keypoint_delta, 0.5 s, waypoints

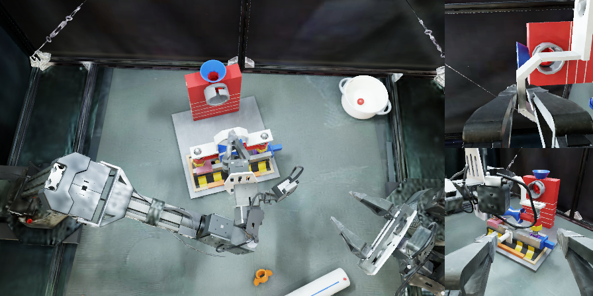R 241 723 148, -77 -4 64, 64 -4 77, 59. L 19 723 303, -6 2 100, 2 100 -2, 8. Camera 943, 0 93 36, 100 0 0

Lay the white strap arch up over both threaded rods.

R500500500497500496503500503 L499505501500490500501506499
